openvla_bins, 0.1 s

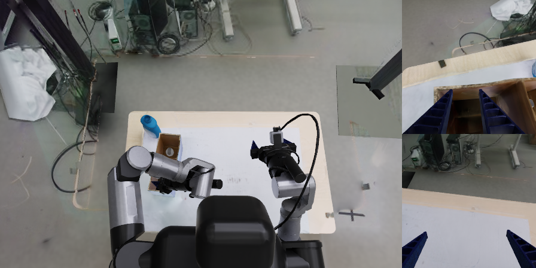R 260 24 1149, -12 -54 83, 99 -15 5, 103. L -192 178 1201, -75 5 66, 24 -91 34, 38. Camera 1389, -1 -35 -94

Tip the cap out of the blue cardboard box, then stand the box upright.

128 128 128 128 128 128 255 129 134 127 128 125 125 91
